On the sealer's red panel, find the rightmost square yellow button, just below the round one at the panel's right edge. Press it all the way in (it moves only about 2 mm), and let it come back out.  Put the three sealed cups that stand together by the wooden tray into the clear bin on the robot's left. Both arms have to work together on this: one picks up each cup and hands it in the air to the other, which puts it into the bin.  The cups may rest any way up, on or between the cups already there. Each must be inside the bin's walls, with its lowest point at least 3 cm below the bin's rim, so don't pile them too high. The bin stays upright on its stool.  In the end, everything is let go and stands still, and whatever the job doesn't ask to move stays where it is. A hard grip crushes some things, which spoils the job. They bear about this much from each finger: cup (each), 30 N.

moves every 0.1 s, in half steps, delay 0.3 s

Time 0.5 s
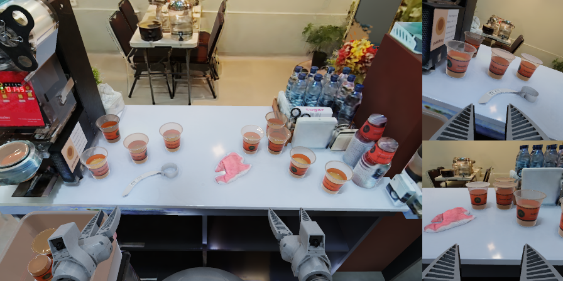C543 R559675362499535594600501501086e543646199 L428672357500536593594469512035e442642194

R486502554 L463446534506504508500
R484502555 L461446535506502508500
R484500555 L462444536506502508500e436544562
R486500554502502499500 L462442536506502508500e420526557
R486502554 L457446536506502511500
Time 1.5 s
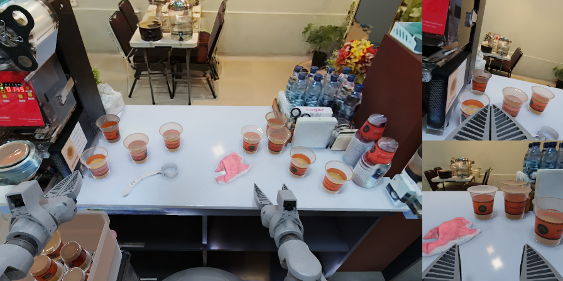C543 R551677386501535594600500499086e543668226 L408647372499528596597479507000e416661219

R487500555502504499500 L457446533506502508500e430458521
R487502553 L459446532506502508500e431450512
R489502554 L458450530505502509500
R492502555500502500500 L458450530505502509500
R490502553500504500500 L460446531506502508500
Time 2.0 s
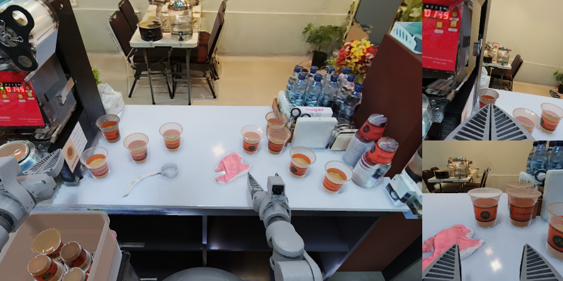C543 R548679399503534594600500497086e540673240 L397634380499523597599485505000e398653226

R489500554 L458444530506502508500e454456523
R490502556501504502500 L456444531505502509500e455452520
R492500555 L458448530505502509500
R493496533 L473468518
R495494529 L477470516
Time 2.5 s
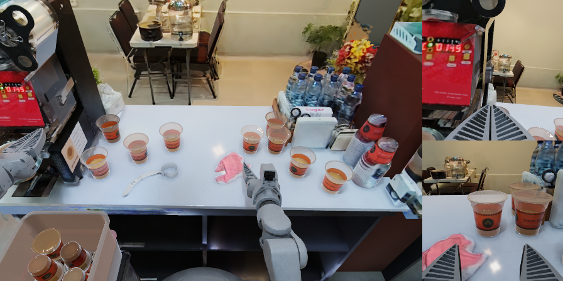C543 R546680412505535594600500495086e537675253 L386621388499519598600491503000e386645232

R496498531502502499500e506502531 L475466517502500503500
R497496532e506502531 L478466517504500505500
R492496529502502499500 L481472515504500505500
R493496523 L484476512
R493496518 L489484509502502503500
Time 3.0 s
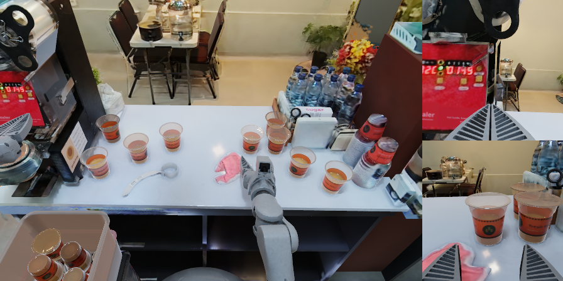C543 R545681421507535594600500493086e535675261 L378613393499517599600495502000e380638236

R498496514 L490486507
R499496511 L492488506
R499496511 L492488506
R500496510e510502513 L494488505501500502500
R500496510e513502513 L494490505
